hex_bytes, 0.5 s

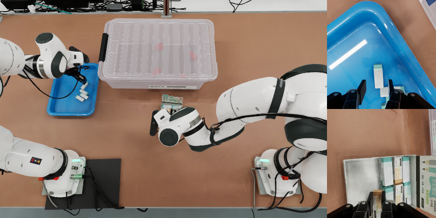R 38 1004 309, 7 88 47, 14 -48 87, 18. L -474 975 530, 2 100 -1, 82 -2 -57, 42. Camera 1040, -1 94 35, 100 1 0

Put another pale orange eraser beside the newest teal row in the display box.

804802803800800800FFC80080080080080080088A
